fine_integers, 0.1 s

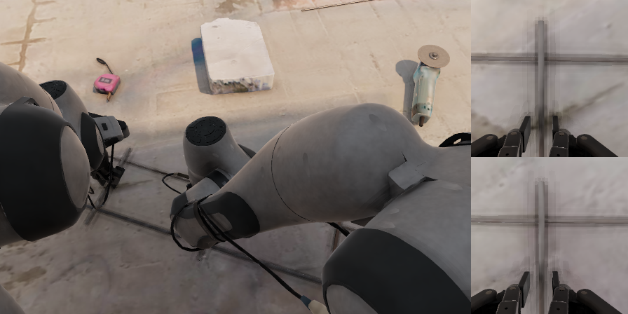R 445 114 23, 0 0 -100, -25 -97 0, 31. L 516 404 19, 0 -1 -100, -25 -97 1, 30. Camera 105 44 848, 52 3 -85, 6 -100 0
44473,11402,2310,31153,-4011,37,3054,51557,40353,1938,31055,-3962,-3,2952

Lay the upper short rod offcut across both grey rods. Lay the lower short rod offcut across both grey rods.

44264,11204,2384,31141,-3894,-101,3029,51570,40355,2057,31049,-3958,-2,2977
